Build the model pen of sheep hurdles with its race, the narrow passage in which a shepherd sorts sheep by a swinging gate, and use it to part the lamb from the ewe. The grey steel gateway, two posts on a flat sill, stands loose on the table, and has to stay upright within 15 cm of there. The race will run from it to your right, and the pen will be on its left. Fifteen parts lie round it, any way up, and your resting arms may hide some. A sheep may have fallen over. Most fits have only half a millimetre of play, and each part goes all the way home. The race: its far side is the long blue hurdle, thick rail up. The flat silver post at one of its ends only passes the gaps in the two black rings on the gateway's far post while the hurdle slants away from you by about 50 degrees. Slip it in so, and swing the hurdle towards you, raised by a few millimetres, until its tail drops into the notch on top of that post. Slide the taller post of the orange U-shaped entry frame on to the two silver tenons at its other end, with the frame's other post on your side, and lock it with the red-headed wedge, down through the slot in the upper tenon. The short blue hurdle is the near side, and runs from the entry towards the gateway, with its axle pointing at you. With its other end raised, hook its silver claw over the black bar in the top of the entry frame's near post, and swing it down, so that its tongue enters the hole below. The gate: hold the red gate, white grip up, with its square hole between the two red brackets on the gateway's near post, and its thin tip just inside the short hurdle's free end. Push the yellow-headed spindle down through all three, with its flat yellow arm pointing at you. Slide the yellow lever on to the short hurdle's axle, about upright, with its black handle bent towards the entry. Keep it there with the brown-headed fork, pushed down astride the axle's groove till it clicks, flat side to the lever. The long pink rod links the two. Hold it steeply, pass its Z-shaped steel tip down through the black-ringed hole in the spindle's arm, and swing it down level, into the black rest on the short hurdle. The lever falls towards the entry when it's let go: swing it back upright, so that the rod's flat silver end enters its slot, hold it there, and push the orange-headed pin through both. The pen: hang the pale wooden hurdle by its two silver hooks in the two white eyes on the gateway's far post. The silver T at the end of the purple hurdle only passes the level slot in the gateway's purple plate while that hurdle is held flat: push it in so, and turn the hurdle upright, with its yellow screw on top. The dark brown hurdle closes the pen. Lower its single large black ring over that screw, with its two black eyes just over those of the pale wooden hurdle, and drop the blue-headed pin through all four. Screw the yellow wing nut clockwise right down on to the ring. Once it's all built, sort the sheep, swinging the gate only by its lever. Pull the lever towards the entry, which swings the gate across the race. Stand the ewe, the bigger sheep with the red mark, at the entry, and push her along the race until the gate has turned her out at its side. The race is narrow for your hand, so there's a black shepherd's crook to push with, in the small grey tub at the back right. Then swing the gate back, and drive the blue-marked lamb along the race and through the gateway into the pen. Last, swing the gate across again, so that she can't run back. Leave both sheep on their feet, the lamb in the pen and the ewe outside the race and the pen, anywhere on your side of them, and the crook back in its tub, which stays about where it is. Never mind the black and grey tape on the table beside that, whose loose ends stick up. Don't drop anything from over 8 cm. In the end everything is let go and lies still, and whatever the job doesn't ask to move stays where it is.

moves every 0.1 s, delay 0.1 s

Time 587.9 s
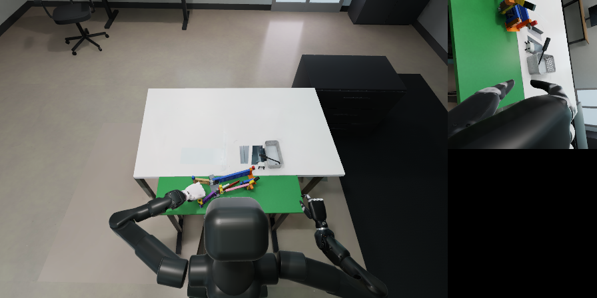C556 R596767357458552574512422561022e633741259 L463787367493599512587500550011e389742320

L501503500
L501504500
L501505500
L501505500
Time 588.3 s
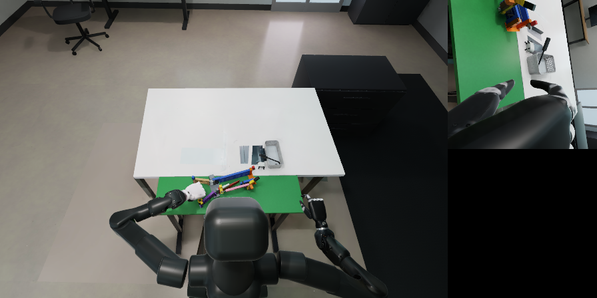C556 R596767357458552574512422561023e633741259 L463787367493599512587500550011e389742320

L500505499
L500506499
L500506499
L501506499e501509497
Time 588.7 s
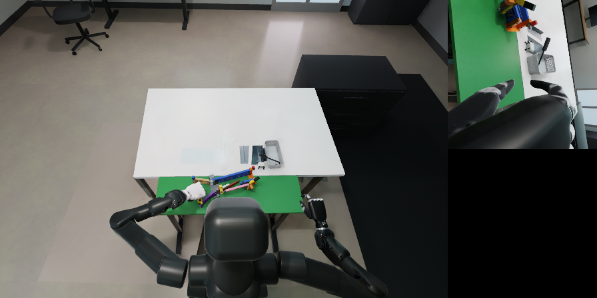C556 R596767357458552574512422561023e633741259 L463788367493599512586500550011e389743320

L501506499e501509497
L501506498
L500506499
L501504500
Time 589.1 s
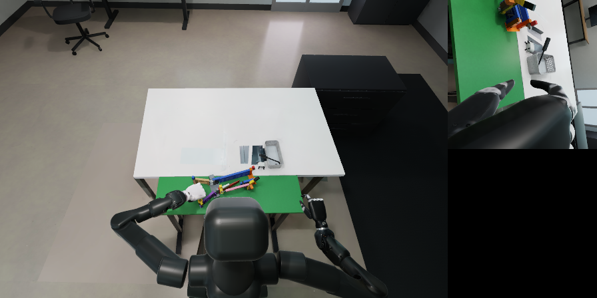C556 R596767357458552574512422561023e633741259 L463790367493599512587500550011e389745319

L500504499
L500503499
L500503500
L500503500
L501503500
L500502500
L500500500
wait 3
L502500500500508500495
L503500501500516499495
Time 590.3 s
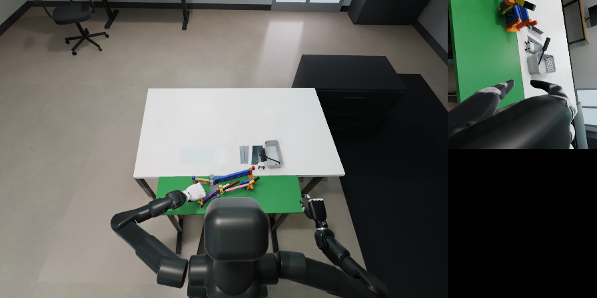C556 R596767357458552574512422561023e633741259 L463790367493599512587500550011e389745319

L502500502500518499495
L501501502500518500495
L501500503500519501495
L501498504501519501495e505467518
